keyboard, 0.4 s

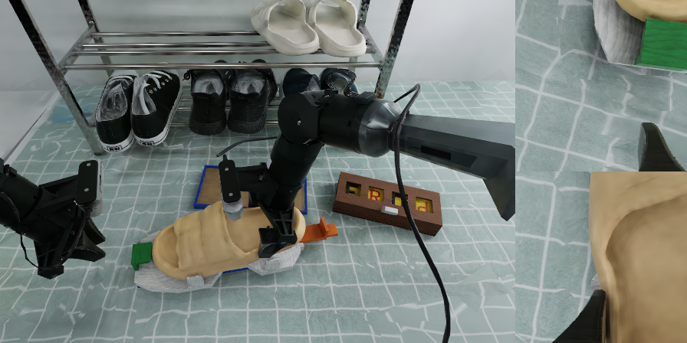R 1 439 292, -27 96 -6, -18 1 98, 84. L -249 427 252, 32 94 10, 29 1 -96, 22. Camera 527, 0 72 69, 100 0 0

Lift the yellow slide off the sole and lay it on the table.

R> d50 r16 s1 e7 j2 x24 L> d14 f2 s1 q12 x1
